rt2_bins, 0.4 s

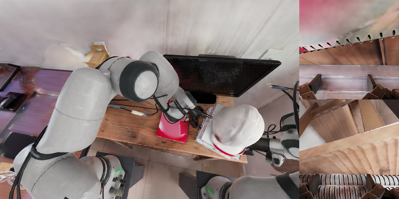R 292 -440 15, 24 59 -77, -92 38 0, 89. L 373 -248 29, -28 -67 -69, 92 -38 0, 89. Camera 73 10 829, 48 16 -86, 17 -98 -8

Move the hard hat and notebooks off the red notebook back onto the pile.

0 123 117 132 128 128 128 0 132 137 120 126 128 129 0
